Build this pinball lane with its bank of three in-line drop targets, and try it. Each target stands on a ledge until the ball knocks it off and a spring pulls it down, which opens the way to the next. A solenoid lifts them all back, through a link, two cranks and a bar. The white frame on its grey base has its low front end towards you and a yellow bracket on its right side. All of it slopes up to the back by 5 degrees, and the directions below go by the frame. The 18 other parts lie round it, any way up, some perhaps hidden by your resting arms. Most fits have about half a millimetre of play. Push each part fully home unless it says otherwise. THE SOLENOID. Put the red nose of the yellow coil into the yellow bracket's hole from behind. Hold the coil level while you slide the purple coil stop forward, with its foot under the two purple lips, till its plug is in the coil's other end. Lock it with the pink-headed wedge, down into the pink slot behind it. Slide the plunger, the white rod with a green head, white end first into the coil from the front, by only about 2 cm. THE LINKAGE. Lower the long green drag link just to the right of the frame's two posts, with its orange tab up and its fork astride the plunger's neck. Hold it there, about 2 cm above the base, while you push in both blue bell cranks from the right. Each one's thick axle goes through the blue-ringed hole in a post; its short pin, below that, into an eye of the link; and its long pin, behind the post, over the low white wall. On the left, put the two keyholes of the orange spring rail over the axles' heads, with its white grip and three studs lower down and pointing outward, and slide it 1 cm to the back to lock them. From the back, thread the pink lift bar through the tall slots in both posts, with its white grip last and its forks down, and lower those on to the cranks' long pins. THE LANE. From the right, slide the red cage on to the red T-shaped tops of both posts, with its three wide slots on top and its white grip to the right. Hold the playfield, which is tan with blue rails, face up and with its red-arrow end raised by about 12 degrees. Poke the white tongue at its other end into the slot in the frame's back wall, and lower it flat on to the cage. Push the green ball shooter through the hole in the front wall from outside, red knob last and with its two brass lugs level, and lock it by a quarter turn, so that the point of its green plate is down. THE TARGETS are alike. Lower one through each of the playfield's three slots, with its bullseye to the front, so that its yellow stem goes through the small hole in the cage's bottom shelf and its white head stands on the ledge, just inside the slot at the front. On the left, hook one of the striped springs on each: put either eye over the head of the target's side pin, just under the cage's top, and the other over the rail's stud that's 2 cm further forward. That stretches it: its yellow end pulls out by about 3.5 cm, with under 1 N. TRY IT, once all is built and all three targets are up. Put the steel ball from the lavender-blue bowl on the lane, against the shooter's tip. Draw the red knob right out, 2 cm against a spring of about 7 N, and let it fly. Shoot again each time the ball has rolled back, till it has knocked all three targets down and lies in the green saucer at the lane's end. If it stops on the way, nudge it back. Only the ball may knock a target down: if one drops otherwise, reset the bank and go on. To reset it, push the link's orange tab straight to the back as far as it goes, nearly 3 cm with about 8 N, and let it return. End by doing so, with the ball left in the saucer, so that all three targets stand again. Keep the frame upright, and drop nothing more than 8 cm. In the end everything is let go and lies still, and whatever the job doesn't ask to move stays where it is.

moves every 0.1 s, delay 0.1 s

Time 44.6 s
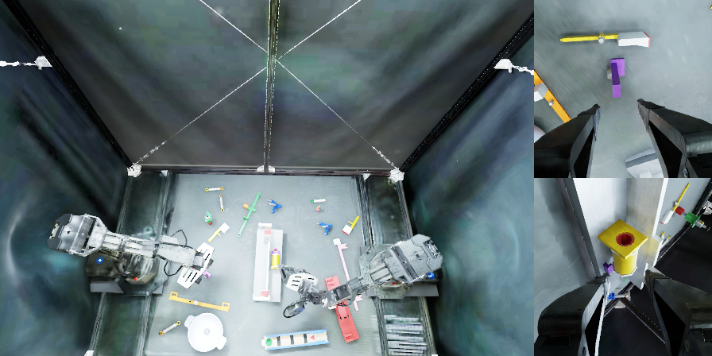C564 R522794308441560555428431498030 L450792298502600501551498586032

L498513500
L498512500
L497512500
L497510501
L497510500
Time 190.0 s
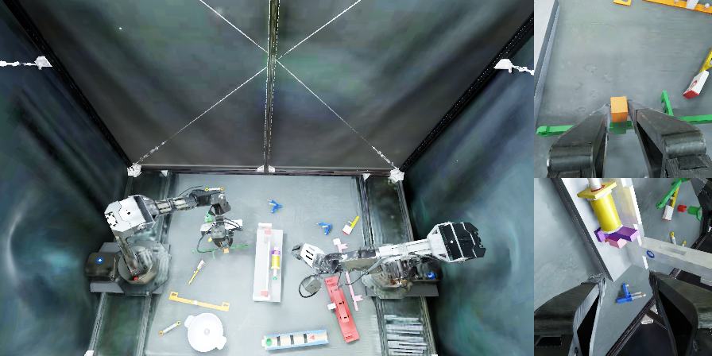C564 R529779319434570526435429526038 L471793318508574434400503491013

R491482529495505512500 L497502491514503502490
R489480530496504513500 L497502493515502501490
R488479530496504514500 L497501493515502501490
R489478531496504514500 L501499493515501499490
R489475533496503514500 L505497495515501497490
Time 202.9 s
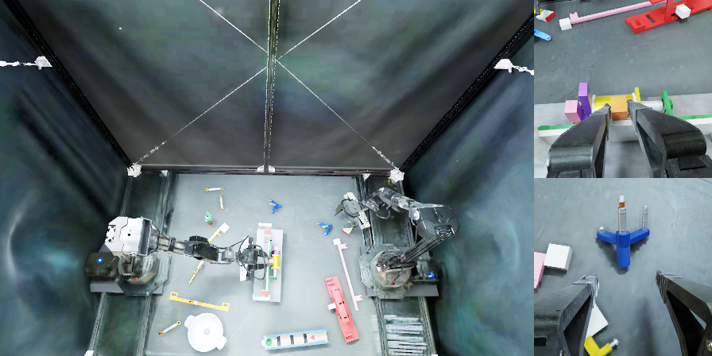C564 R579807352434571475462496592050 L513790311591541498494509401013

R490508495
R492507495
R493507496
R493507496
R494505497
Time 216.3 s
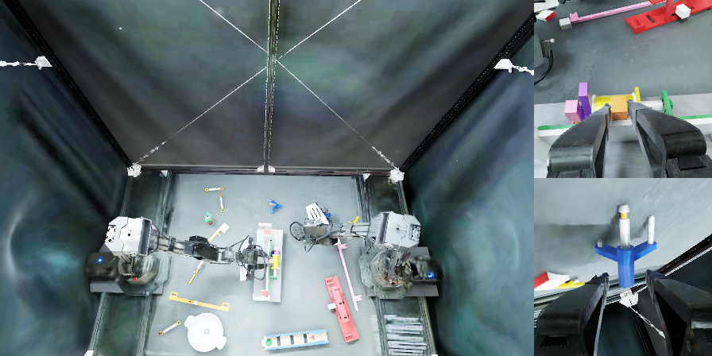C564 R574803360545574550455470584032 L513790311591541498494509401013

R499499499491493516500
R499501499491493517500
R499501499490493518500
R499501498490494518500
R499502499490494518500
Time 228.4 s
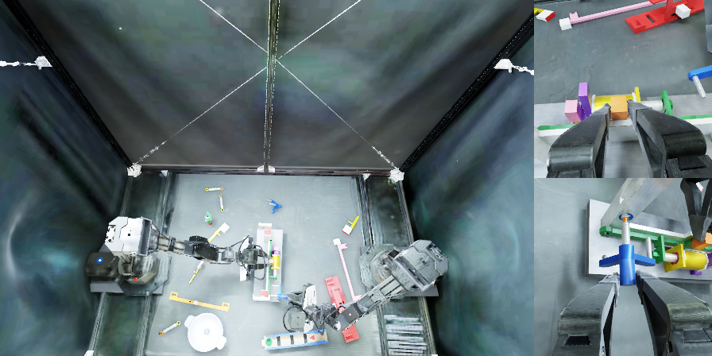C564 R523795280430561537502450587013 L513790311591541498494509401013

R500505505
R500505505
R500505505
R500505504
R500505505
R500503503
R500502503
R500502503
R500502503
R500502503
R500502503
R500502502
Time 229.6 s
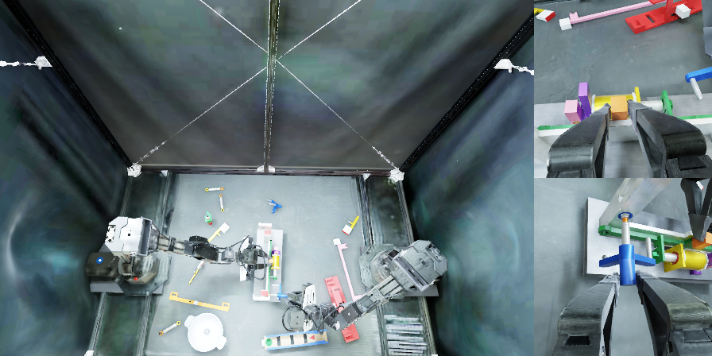C564 R523795281431561538502449586013 L513790311591541498494509401013

R500502501
hold
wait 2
R500501500500501499490
R500502502
R501501502
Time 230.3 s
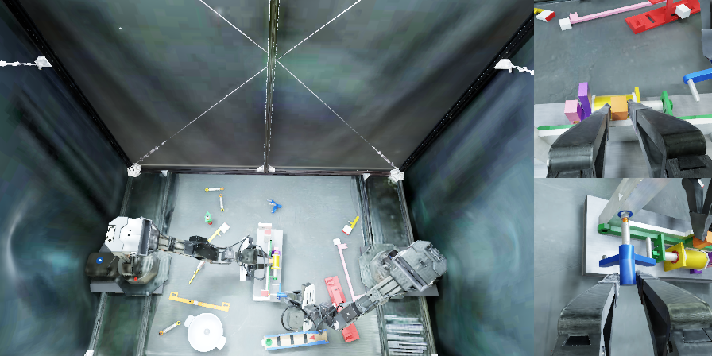C564 R523796281432562538502449586013 L513790311591541498494509401013

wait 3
R498500500
R496500500
R495500500
R494500500
R496500500
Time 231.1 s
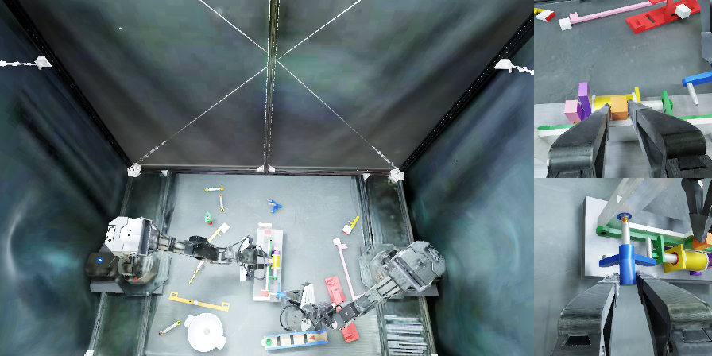C564 R522796282432562539502449586013 L513790311591541498494509401013

R498500501
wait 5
R497500501
R494500501
R492500501
R492501501
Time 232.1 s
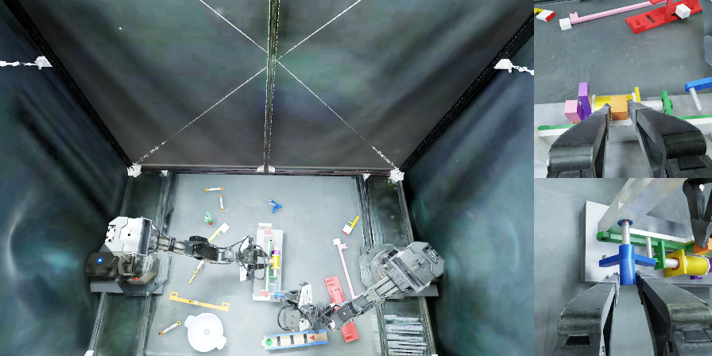C564 R520796282432562539502449586013 L513790311591541498494509401013

R493500500
R494500501
R494501501
R494500501
R496500500
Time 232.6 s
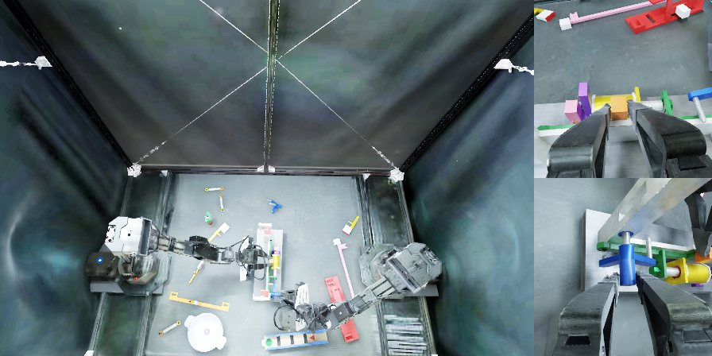C564 R518796282432562539502449586013 L513790311591541498494509401013

hold
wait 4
R498500501
R497500501
R495500500
R494500500
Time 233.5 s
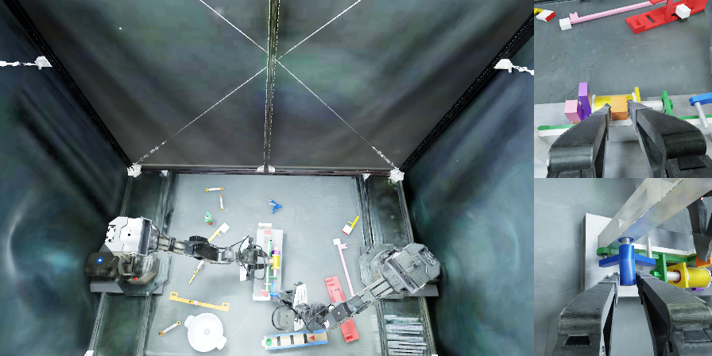C564 R516796282432562539502449586013 L513790311591541498494509401013

R494500501
R494500501
R496500501
R497499500
R497500501
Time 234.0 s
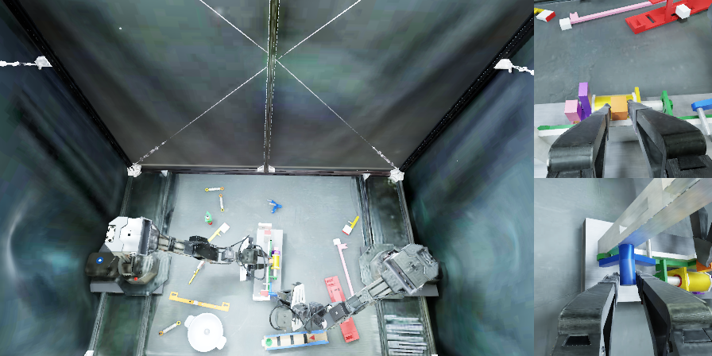C564 R515796282432562539502449586013 L513790311591541498494509401013

R497499501
R497499501
R497499501
R497499501
R497499501
R497499501
R497499501
R497499501
R497499501
R497499501
R499500501500500501514
R502500501500500500512
R501500500500499500509
R502500499
R502500499
R502500500
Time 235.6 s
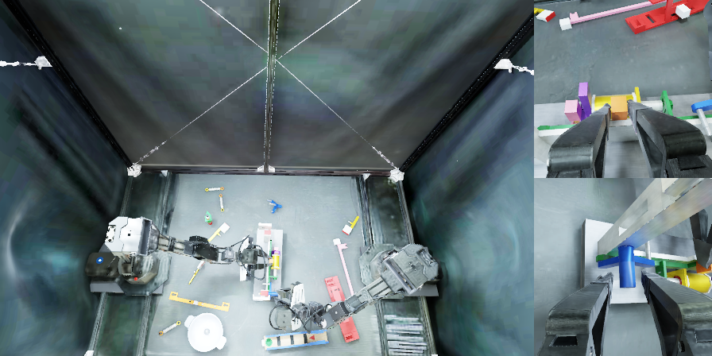C564 R514796282432562539502448586024 L513790311591541498494509401013

R503500500
R503500500
R503500499
R503500499
R503500499
R503501500
R502500500
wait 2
R505496497500500501515
R509492495500500501515
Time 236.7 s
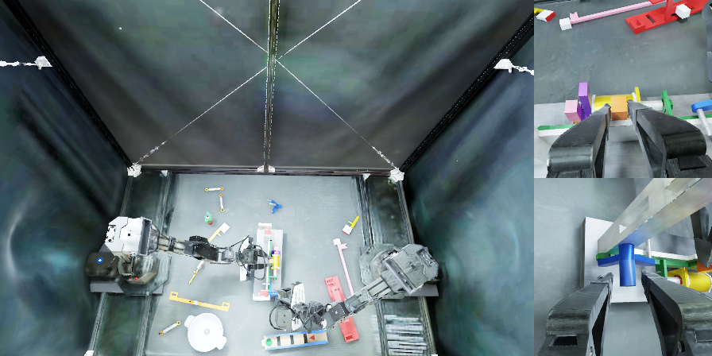C564 R515796283432562539502448585030 L513790311591541498494509401013

R515485490499500501508
R520481485
R525481499498500499500
R527484514497500498500
R525489528495500499500
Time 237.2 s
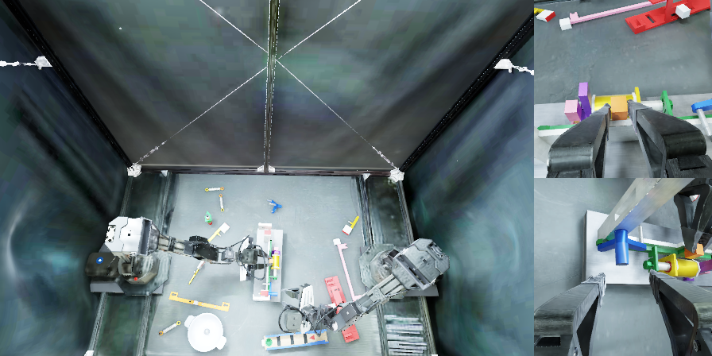C564 R522790280432563538502450586038 L513790311591541498494509401013

R522494536494501499500
R521498537495500499500
R514501539495500499500
R507504540495499500500
R503505540495499500500
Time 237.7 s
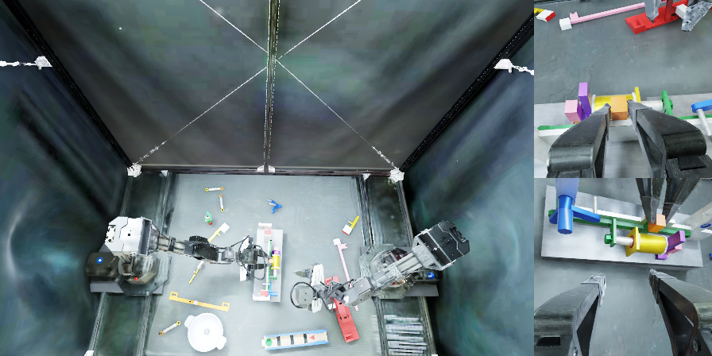C564 R530787296432566533502457590038 L513790311591541498494509401013

R500506540495499500500
R498507539495499500500
R496507535496499500500
R497507535496499500500
R498507536496499500500
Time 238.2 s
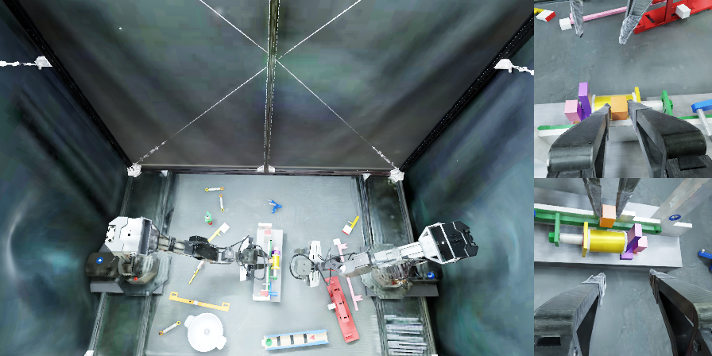C564 R529788314431567527502464593038 L513790311591541498494509401013

R499507534496499499500
R502508535496499499500
R503510536495499499500
R504511534495499498500
R507512534494499498500
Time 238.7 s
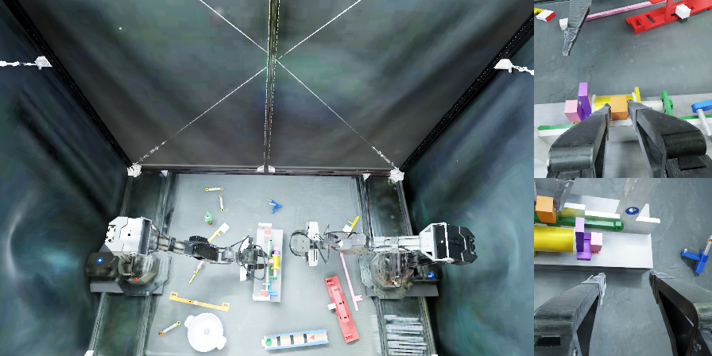C564 R529790331430568522501470595038 L513790311591541498494509401013

R508511535493499498500
R508510533494499498500
R508508535493499499500
R507508536492499500500
R507508536492500500500
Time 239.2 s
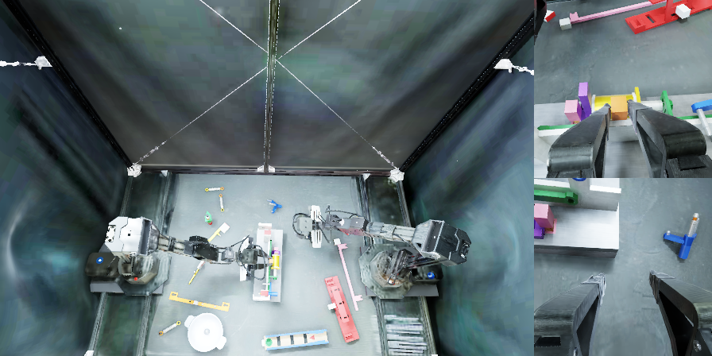C564 R534794345431571514499479598038 L513790311591541498494509401013

R503510538492500501500
R497511538491499501500
R494511537491500502500
R491510532493500502500
R488509525494500502500
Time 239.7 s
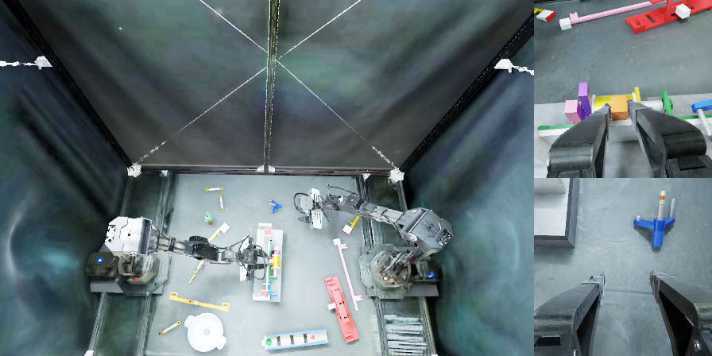C564 R535798359431572507499489599038 L513790311591541498494509401013

R487508520496500502500
R489507516497500502500
R492505513497500502500
R493503512498500502500
R494502511
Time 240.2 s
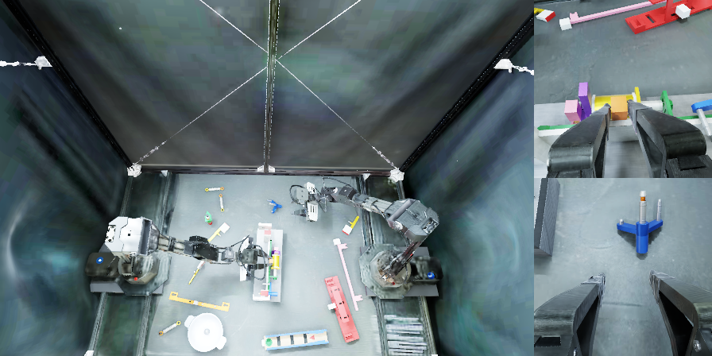C564 R532801365430572502498495600038 L513790311591541498494509401013

R494503510498501502500
R494503510
R494502510
R494502510
R495501509499500502500
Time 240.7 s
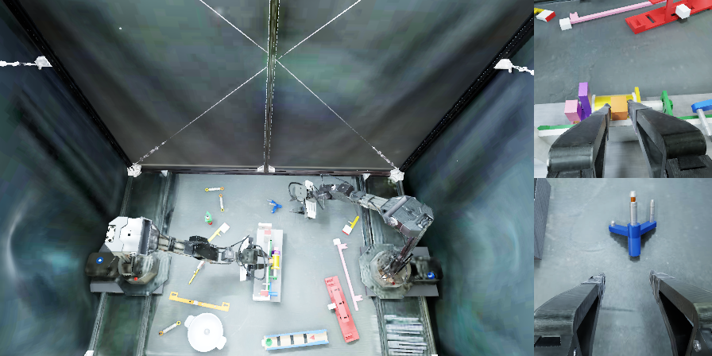C564 R531803368430571501498497600038 L513790311591541498494509401013

R496501506
R497499505
R496498504
R496499504
R497499504
R497498504
R497499504
R497499504
R497499504
R497499504
R497499504
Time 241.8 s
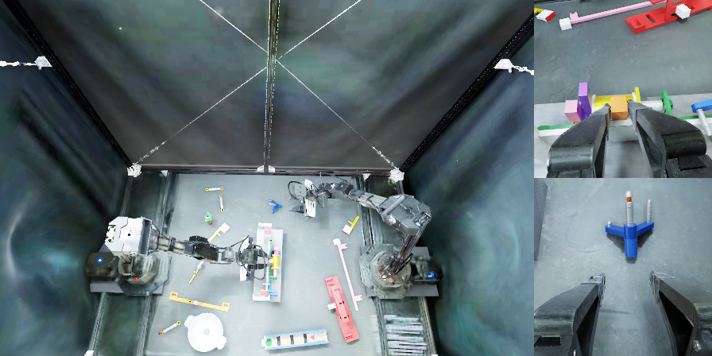C564 R530804369430571500498497600038 L513790311591541498494509401013

R498499503
R499499502
hold
hold
hold
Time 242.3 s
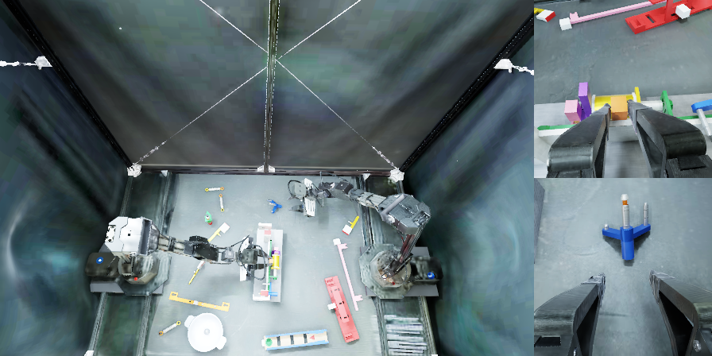C564 R530803370429570501498498600038 L513790311591541498494509401013

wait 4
R493506502500498500512
R487512503501496499512
R488511501500497499508
R488510499500497499500
R488510498501496499500
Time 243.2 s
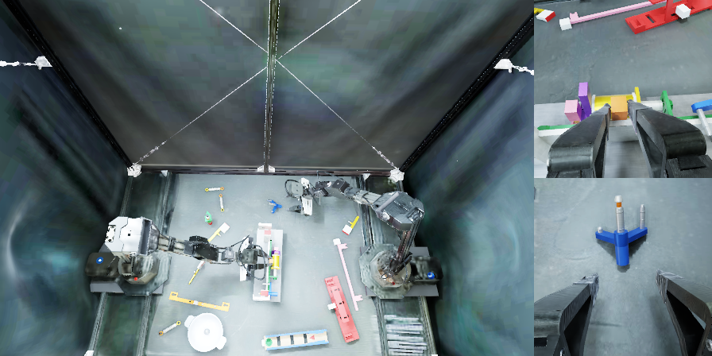C564 R527806372429571499496497600050 L513790311591541498494509401013

R489510497501496499500
R490508497
R491507498
R492507497
R493505497
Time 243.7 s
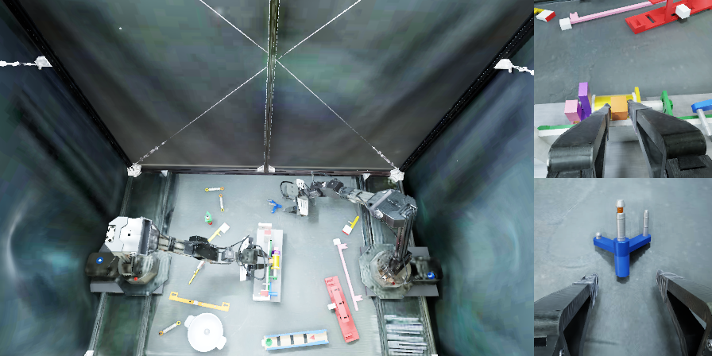C564 R524810372430571498493496600050 L513790311591541498494509401013

R493505497
R493505497
R492505496
R494503496
R496501496
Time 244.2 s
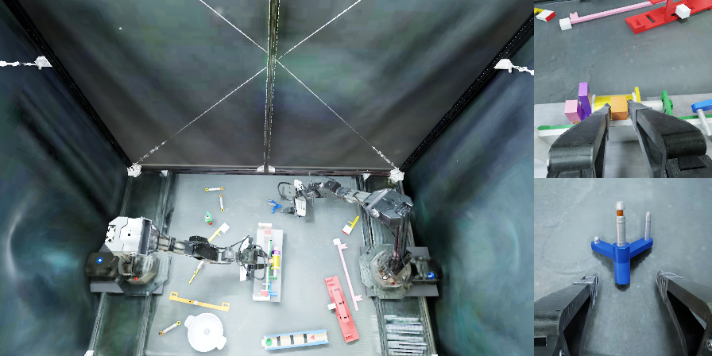C564 R521812372430571498493497600050 L513790311591541498494509401013

R498501497
R498500497
R498500498
R498500497
R498500498
R499501497
R499501497
R499501497
R499501497
R499501497
R500501498
hold
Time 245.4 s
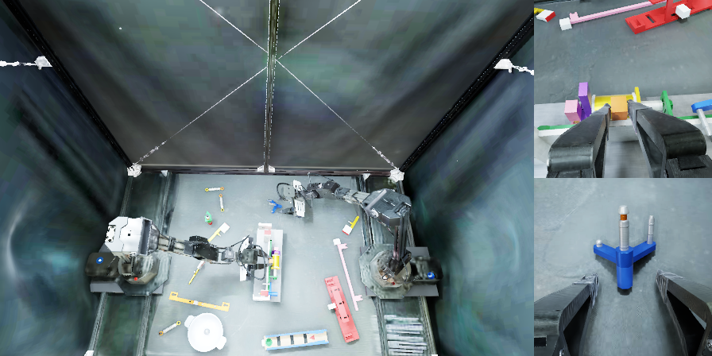C564 R521812371430571498493496600050 L513790311591541498494509401013

hold
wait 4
R500499499500500500460
R500500500500500500460
R500500499500500500464
R500499500500500500483
